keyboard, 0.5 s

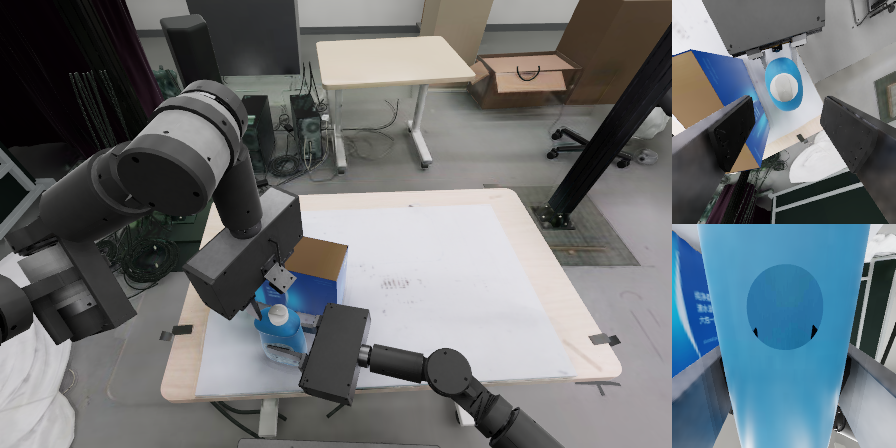R -106 600 246, -94 18 28, -28 0 -96, 42. L -107 444 247, 0 100 -1, -51 -1 -86, 54. Base. Head 2 48. Camera 696, 0 75 67, 100 0 0

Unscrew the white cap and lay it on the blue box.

R> d2 f3 w1 x11 L> d4 f7 s1
